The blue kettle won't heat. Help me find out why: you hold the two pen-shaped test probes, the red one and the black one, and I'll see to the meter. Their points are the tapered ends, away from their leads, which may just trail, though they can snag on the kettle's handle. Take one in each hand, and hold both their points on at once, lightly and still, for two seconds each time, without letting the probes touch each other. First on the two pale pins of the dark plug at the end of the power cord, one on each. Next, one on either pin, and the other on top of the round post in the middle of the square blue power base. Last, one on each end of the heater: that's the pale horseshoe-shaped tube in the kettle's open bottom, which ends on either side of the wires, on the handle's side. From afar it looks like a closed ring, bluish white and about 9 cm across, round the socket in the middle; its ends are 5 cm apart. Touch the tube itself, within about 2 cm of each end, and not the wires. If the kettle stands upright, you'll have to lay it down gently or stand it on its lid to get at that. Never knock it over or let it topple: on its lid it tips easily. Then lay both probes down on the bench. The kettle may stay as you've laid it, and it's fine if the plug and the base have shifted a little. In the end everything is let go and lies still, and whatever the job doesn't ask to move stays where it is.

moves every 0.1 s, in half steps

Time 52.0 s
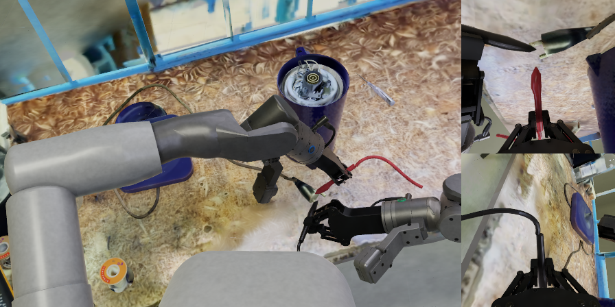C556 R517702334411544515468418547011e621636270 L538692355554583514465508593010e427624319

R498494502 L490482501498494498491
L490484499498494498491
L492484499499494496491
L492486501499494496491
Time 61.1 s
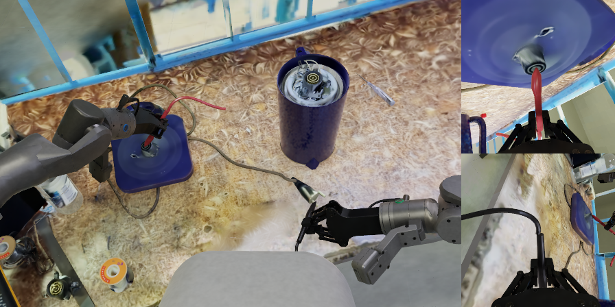C556 R516703334411543515468418547011e620636271 L446689392530574561424479562010e380628286

hold
hold
hold
hold
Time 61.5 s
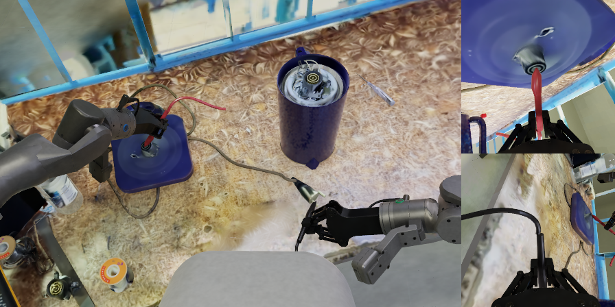C556 R516703335411543515468418547011e620636271 L446689392530574561424479562010e380628286

hold
hold
hold
hold
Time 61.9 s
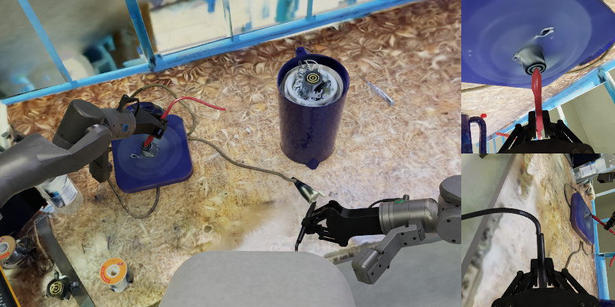C556 R516703335411543515468418547011e620636271 L446689392530574561424479562010e380628286

hold
hold
hold
hold
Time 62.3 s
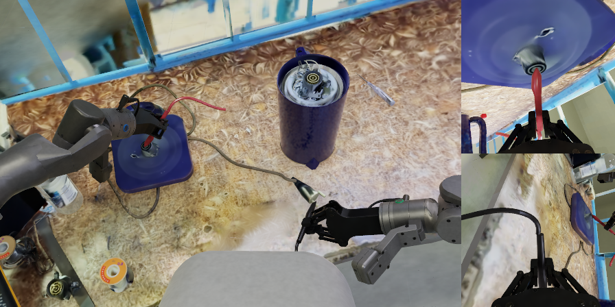C556 R516703335411543515468418547011e620636271 L446689392530574561424479562010e380628286

hold
hold
hold
hold
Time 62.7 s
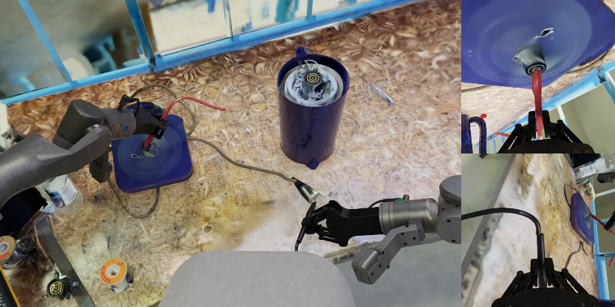C556 R516703335411543515468418547011e620636271 L446689392530574561424479562010e380628286

hold
hold
hold
hold
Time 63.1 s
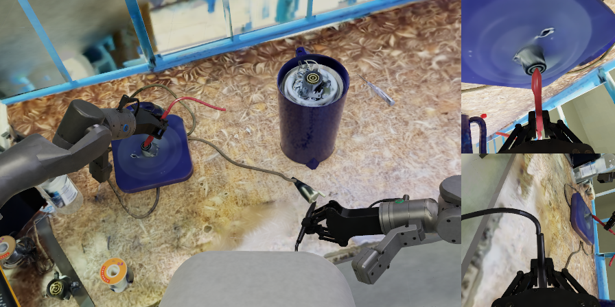C556 R516703335411543515468418547011e620636271 L446689392530574561424479562010e380628286

hold
hold
hold
hold
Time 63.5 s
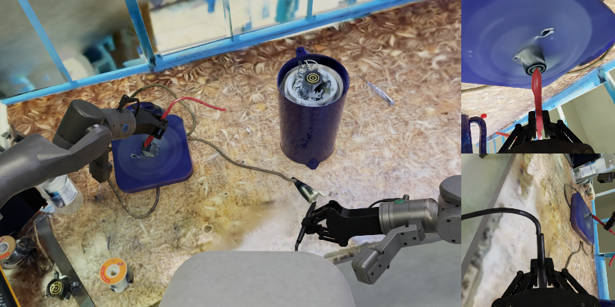C556 R516703335411543515468418547011e620636271 L446689392530574561424479562010e380628286

hold
hold
R500492500 L500496500
R500484500 L500492500
R505476505500502500490 L500488500
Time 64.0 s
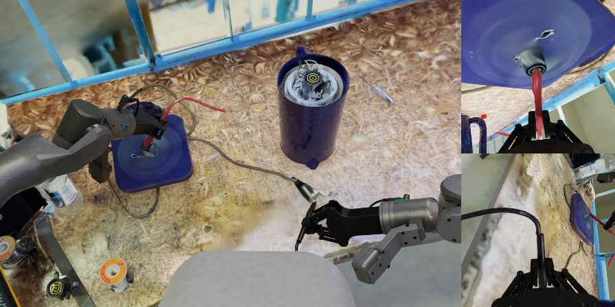C556 R516701334411543515468418547011e621636270 L445689391529574560424480562010e380628286

R511472510500504500490 L502484502
R512470512500504498490 L501482504
R512470512500504498490 L501480504
R510474512 L503482505
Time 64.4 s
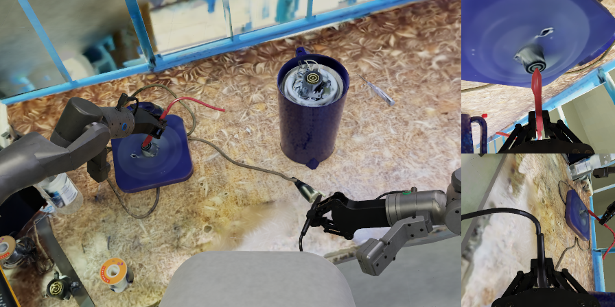C556 R518697336412544517468419549011e622635268 L445688391529575560424480562010e380628285

R506478517498504502490 L503482507
R501478520495504505490 L501482504
R498476524495504505490 L501480504
R498478524495504505490 L503480505
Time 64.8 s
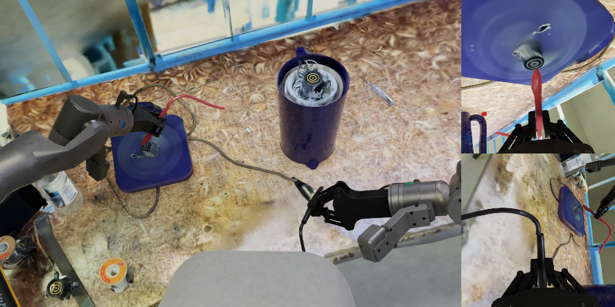C556 R519693340411542518473420553011e621634269 L445686391529575560424480562010e380627285

R498478526495502507490 L503482505
R500478524495502507490 L503482505
R506480525495504505490 L503482505
R511482524493506505490 L503482505
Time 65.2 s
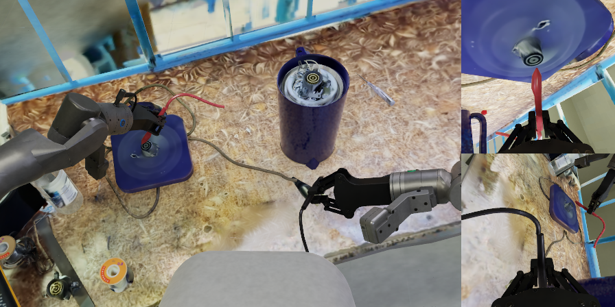C556 R519689345410539518478421557011e620633271 L445685391529575560424480562010e380627285

R513480524493508507490e500508498 L501482504
R513480522493506507490e502508498 L501480506
R515484522493506507490 L503480507
R513486522495506505490 L503482507
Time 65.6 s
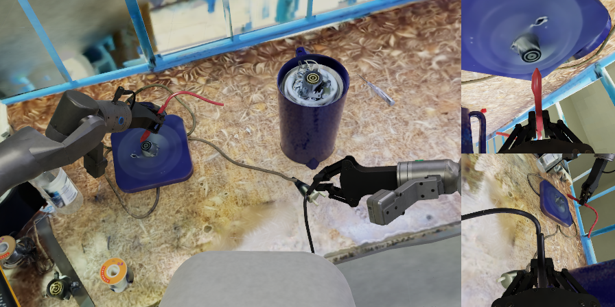C556 R522686349409535521484423562011e620634271 L445684391529575560424480562010e380627285

R513482518495506505490 L503482505
R514478514493506505490 L503482505
R518474513495506505490 L503482505
R518472515495506505490 L503482505
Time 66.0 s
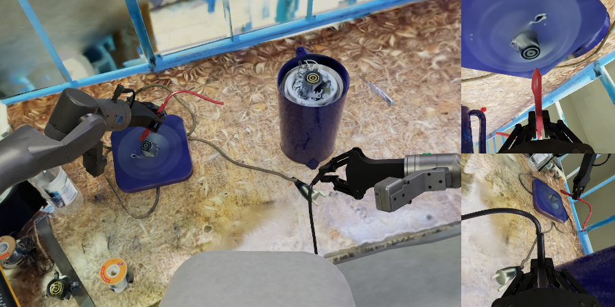C556 R524682352408533523490426566011e620634270 L445682391529575560424480562010e380626285

R518474515495506505490 L503480505
R518474515497506506490 L503480505
R515480510497504504490 L503484505
R515478510497504504490 L503484505
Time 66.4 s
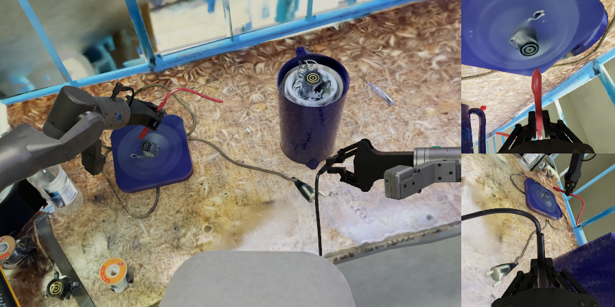C556 R527678354408531525494428569011e621633269 L445681391529575560424480562010e380626285

R516474513495506505490 L503484505
R518472515495506505490 L503482505
R518474513495506505490 L503482505
R518472513495506505490 L503480505
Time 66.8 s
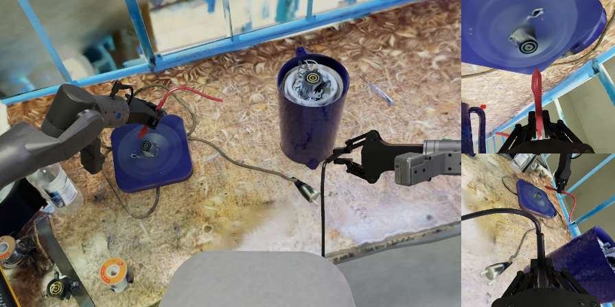C556 R530674356408529526499431572011e621633268 L445680391529575560424480562010e380626285

R518472515495506505490 L503480505
R512478512497504504490 L505484505
R515480510497504504490 L505484505
R517476511497506506490e503508490 L503484505
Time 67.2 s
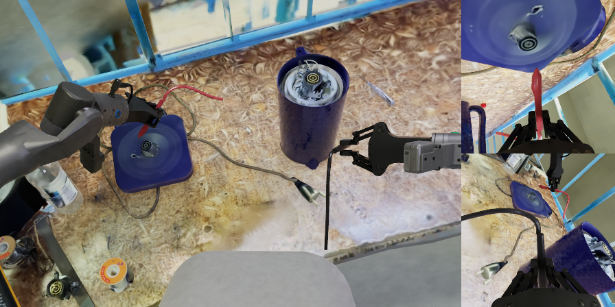C556 R533670358408527529504433574011e622632267 L445679391529575560424480562010e380626285

R518472513497506508490e503508490 L503482505
R518474513495506507490 L503482505
R518476513493506505490 L503480505
R518474513495504505490 L503480505
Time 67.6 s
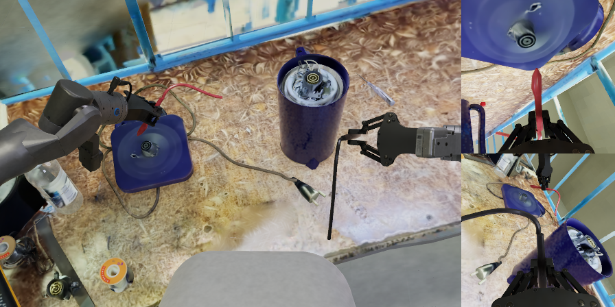C556 R536666360408524531509437577011e622633266 L445678391529575560424480562010e380625285

R513478510497504506490 L503484505
R512480512497504506490 L503484505
R512478516497504506490 L503482505
R513474520497506506490 L503482505
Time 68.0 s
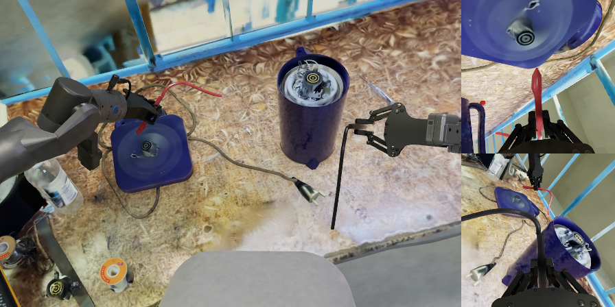C556 R539662363408521533515440578011e622633266 L445676391529575560424480562010e380625285

R511474518495504505490 L503482505
R513474518495504505490 L503482505
R513476520497506506490 L505480505
R508482513 L505484505
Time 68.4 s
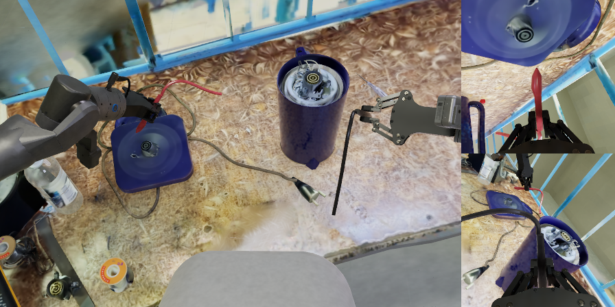C556 R541658366409519536520443580011e622632267 L445675391529575560424480562010e381624285

R506482515497502504490 L503484505
R505478521495504503490 L503482505e503486496
R506476525497504504490 L503482505e503484496
R507476523497504506490 L501484504
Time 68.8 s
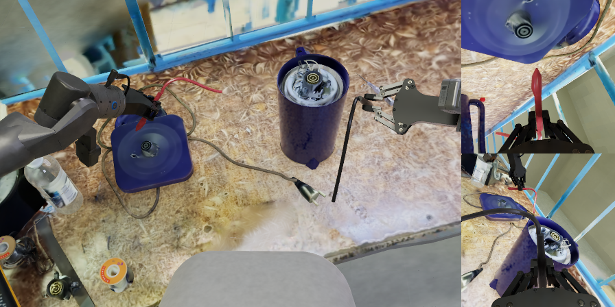C556 R543655371409517538523446581011e621632269 L445674391529574560424480562010e381623285

R507478523497504506490 L502484502
R507478521497504504490 L504484503
R504482517 L504486503
R502480516497504504490e497508508 L503486505
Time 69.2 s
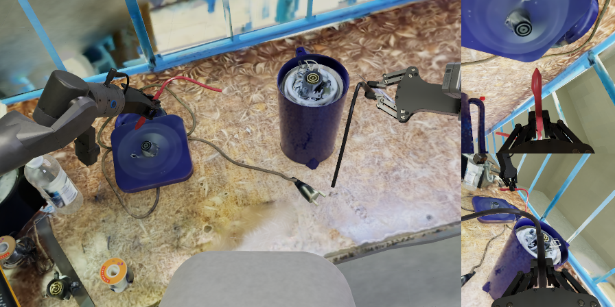C556 R544651375410516540527448581011e620631271 L445673391529575560424480562010e381622284

R501478520497504506490e497510510 L501484504
R501480522497504508490 L501484504
R500480524495504505490 L503482505
R501480522495502505490 L503482505
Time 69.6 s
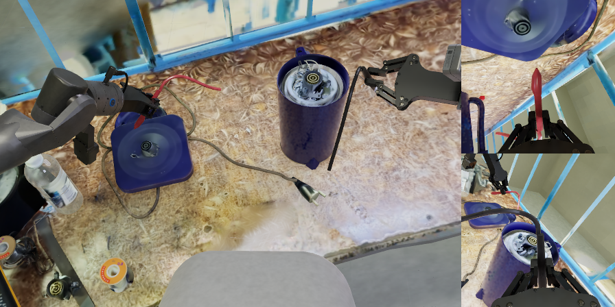C556 R544648379410514542531452582011e619632273 L445672391529575560424480562010e381622284

R501476522497502506490 L503482505
R501482518 L504484503
R496484516497502506490 L504482503e503484496
R493478517497502508490 L503482505e505484497
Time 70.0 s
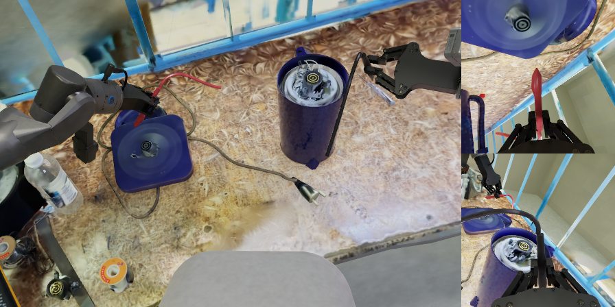C556 R544645383410511543534455583011e617632276 L445670391529575560424480562010e381621284

R491478521497502508490 L501484504
R491478521497504508490 L501484504
R489478521495502507490 L504484503
R489478521495502507490 L504484503
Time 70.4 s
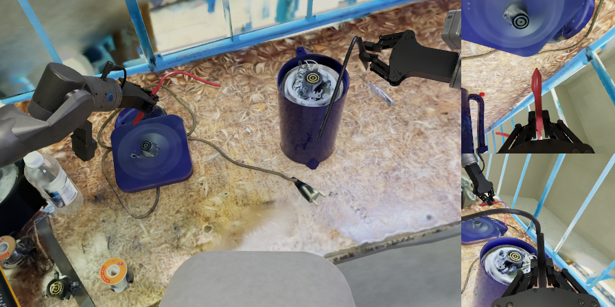C556 R542641387411508544538459583011e616631279 L445669391529574560424480562010e382620284

R492484515 L503486505
R488484510497500506490 L503486505
R482482510495500509490 L503484505
R474482508495498509490 L504482503
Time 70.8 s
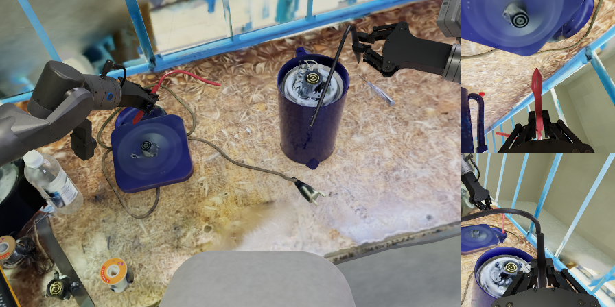C556 R539638390411505544540464585011e614631282 L445668391529575560424480562010e382619284

R476484509495498509490 L504482503
R478484509497498510490 L504482503e505484497
R483486508497500508490 L503482505e505482497
R483486508495500507490 L501484504
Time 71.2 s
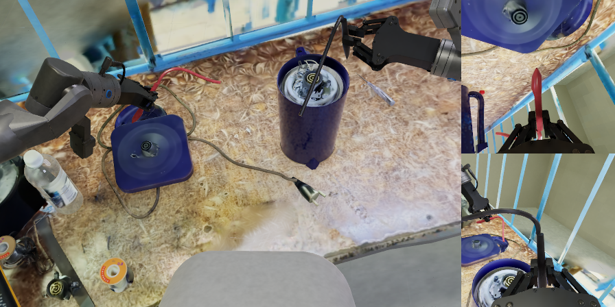C556 R535635391410502544541470586011e612631284 L445666391529575560424480562010e382617284

R490488502e497510506 L501488504
R488492502497498504490e497512506 L501488504
R488494502497498506490 L502488502
R486494502497498506490 L502488502
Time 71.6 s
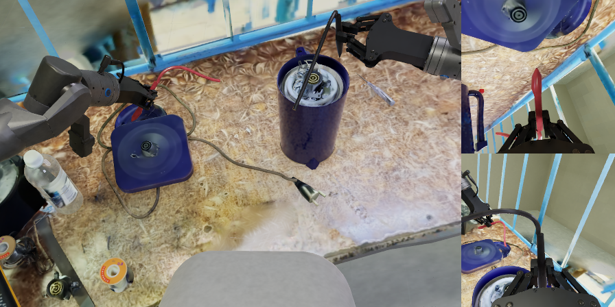C556 R532634392410500543541473587011e611633286 L445666391529574560424480562010e382617284

R488494502497500506490 L502488502
R488494502497500506490 L502488502
R488494500 L504488503
R488494500497498504490 L503488505
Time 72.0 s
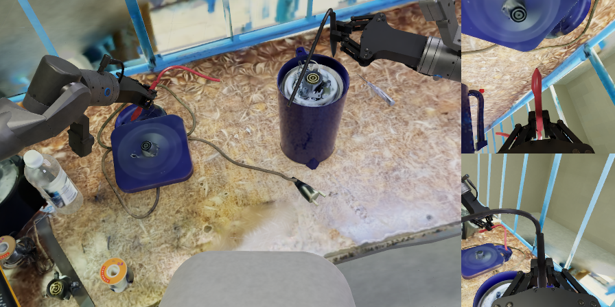C556 R530634392410498543542476587011e611633287 L445665391529574560424480562010e382617283

R490494502 L503486505e505484497
R491494503499498504490 L502486502e505484497
R494494501 L501488504
R494496499499500504490 L503490505
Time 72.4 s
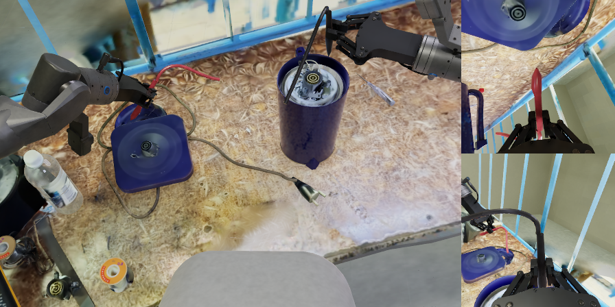C556 R528633393409497542542477588011e610633288 L445664391529575560424480562010e383615283

R494494501 L504490503
R494494501497498504490 L502488502
R496494499 L502490502
R498500500 L502492502
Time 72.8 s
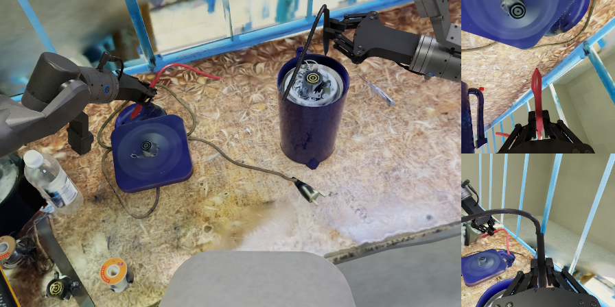C556 R527633393409496542542479588011e609634288 L446664391529574560424480562010e383615283

R500502500 L502492502
R500504498 L502490502
R500504498 L502490502
R500506500 L502492502
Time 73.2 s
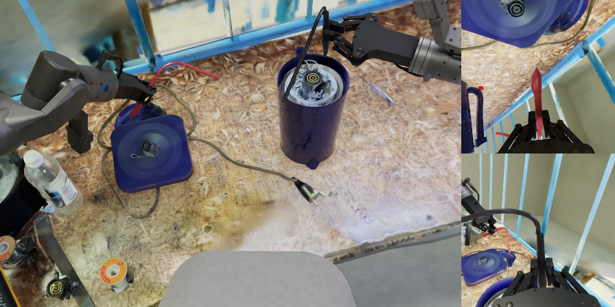C556 R527634393409496542542479589011e609634289 L446663391529574560424480562010e383615283

R500504500 L502492500
L502494500
L502494500
L502496500
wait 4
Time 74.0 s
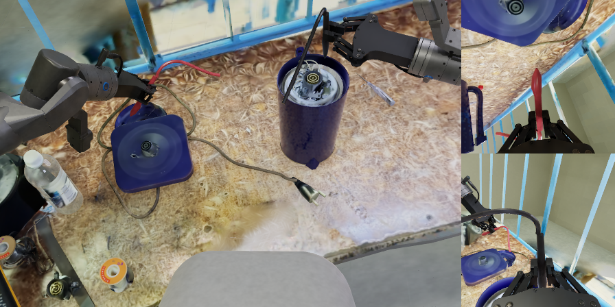C556 R527634393409496542542479589011e609634289 L446662391529574561424479562010e384614284

L516492504503502496491e503498505
L560474519506506487491e517492521
L618450534510510475491e536486544
L668434539510512463491e553484563
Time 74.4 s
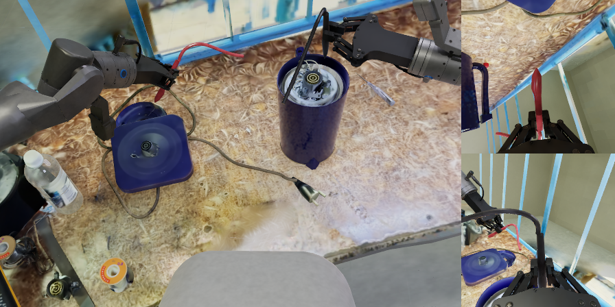C556 R527634393409496542542479589011e609634289 L463654396542566562425487565010e389612289

L701424538509514453491e568488573
L712422530506512448491e576496576
L702428518498508447491e578506572
L677438508493504450491e573512564
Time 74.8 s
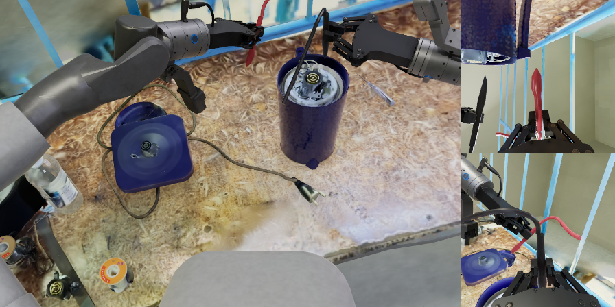C556 R527634393409496542542479589011e609634289 L504637401567544560429514570010e402611302

L633454506492500460491e560514547
L581476502494500475491e538512528
L530494502498500490491e514506512
L504502503
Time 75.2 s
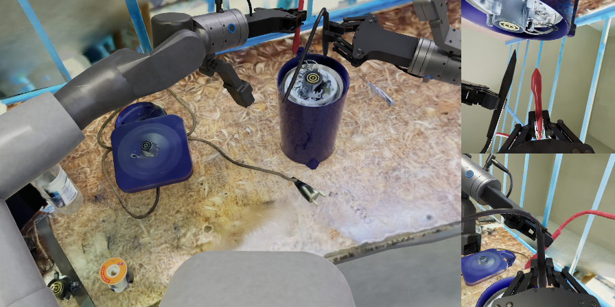C556 R527634393409496542542479589011e609634289 L519632401574535558433527569010e410613308

hold
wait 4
R502506502 L498508500
R502512502 L498516500
R503518505 L496526497
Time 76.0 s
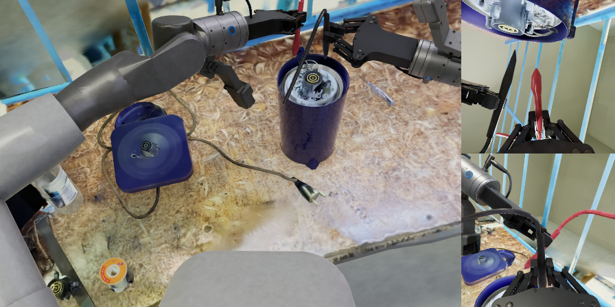C556 R527635393409495542542479588011e609635289 L519634401574534558433527569010e409614308

R503520505 L496528497
R503518505 L497524495
R502516502 L496522497
R500514502 L496522497
